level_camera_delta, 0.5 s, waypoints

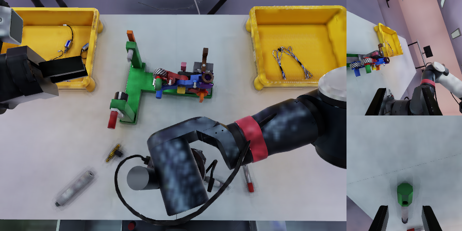R 50 552 -6, 20 98 -6, 29 0 96, 44. L -154 279 168, 91 22 36, 34 -89 -31, 45. Camera 602, 0 96 29, 100 0 0

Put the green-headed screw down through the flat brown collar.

R507531498500500500501 L500500500500500500501
